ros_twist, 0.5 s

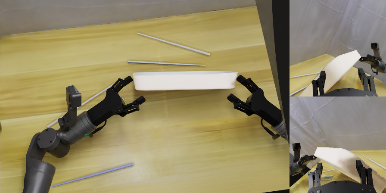R 371 -283 192, 67 73 16, 70 -54 -46, 72. L 403 -17 188, 42 -89 17, -85 -32 43, 72. Camera 150 -11 1100, 25 -3 -97, -13 -99 0

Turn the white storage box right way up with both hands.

right_twist: {linear: {x: -0.077, y: -0.037, z: -0.053}, angular: {x: -0.43, y: -0.38, z: -0.13}}
right_gripper: {position: 0.072}
left_twist: {linear: {x: -0.021, y: -0.058, z: -0.056}, angular: {x: 0.22, y: -0.54, z: -0.21}}
left_gripper: {position: 0.072}
